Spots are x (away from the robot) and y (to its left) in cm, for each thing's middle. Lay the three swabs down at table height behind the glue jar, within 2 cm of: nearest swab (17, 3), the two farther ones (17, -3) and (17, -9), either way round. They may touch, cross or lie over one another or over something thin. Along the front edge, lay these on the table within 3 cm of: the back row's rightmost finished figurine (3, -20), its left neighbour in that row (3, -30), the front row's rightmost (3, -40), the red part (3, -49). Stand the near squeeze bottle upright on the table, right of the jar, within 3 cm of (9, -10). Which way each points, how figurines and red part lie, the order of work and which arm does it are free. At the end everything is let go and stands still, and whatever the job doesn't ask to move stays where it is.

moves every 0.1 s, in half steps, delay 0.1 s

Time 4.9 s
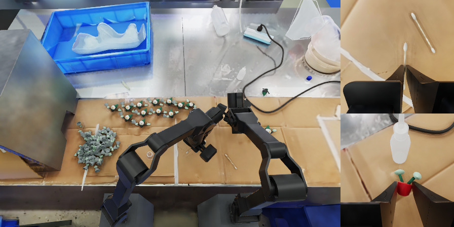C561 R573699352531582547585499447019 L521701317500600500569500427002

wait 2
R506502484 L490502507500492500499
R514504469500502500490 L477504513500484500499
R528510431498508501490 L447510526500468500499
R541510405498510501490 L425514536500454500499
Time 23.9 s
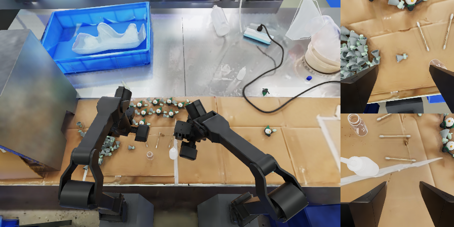C561 R511693328465592517519489598046 L452687322500600500598500481083

R455516630505450459500 L459476489
R454514620504454463500 L484490496
R459512608503458468500 L496496499
R470508575502472479500
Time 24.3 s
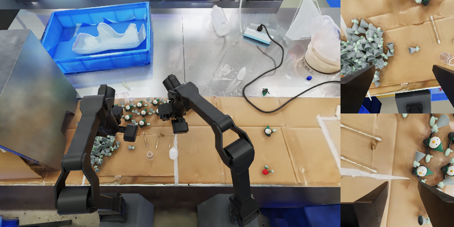C561 R501697353486598511482486597044 L445683320500600500598500482087

R481504549502482485500
R492504523502492493500
R500502508
hold
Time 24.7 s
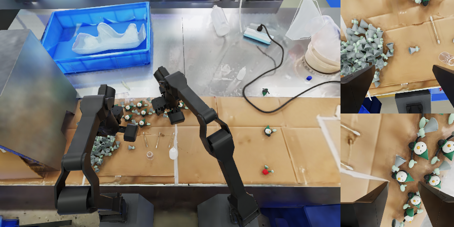C561 R498699361493599511469488594044 L445683320500600500598500482086

hold
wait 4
R499510498495500497500
R499522498493498496500
R501540498493498496500
